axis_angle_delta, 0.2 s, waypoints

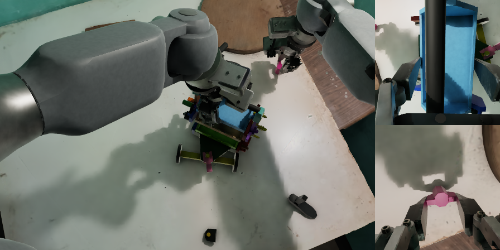R 695 -99 34, 9 2 -100, 99 14 9, 38. L 484 73 200, 7 -31 -95, -90 39 -19, 65. Camera 183 140 922, 33 2 -94, 6 -100 0

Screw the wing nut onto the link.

right position: 0.0 0.0 0.4; rotation: -0.59 0.68 -0.44 0.4; gripper: 0.0
left position: 0.0 0.0 0.0; rotation: 0.29 0.71 0.64 0.1; gripper: 2.4
